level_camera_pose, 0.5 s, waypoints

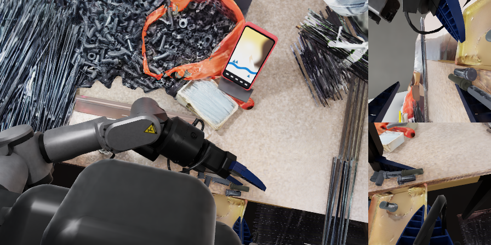R 133 1046 -76, 10 54 84, 94 22 -25, 4. L 145 970 17, 82 34 -46, -34 94 8, 101. Camera 1032, 0 99 16, 100 0 0
R533762231510554584594522475004 L536743254582534454466594508101

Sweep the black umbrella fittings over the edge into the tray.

R529762232510554584594522475000 L536743247571534439463593507102
